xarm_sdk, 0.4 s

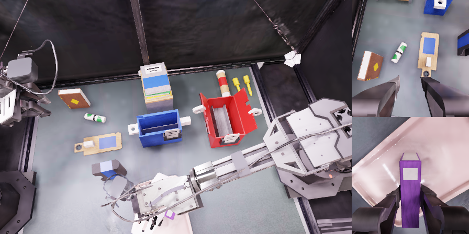R -71 3 58, -1 0 -100, -86 51 0, 24. L 213 269 201, 7 -42 -91, -99 -17 0, 27. Camera -122 -38 732, 43 -6 -90, -14 -99 0
right.set_servo_cartesian([-71.3, 3.3, 58.5, 179.8, -0.3, -120.4])
right.set_gripper_position(379)
left.set_servo_cartesian([212.6, 269.5, 200.6, -179.7, -25.2, -80.6])
left.set_gripper_position(430)

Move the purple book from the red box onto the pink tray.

right.set_servo_cartesian([-73.5, 3.3, 61.5, 179.6, -0.2, -120.3])
right.set_gripper_position(198)
left.set_servo_cartesian([212.5, 269.5, 200.5, -179.7, -25.2, -80.6])
left.set_gripper_position(429)
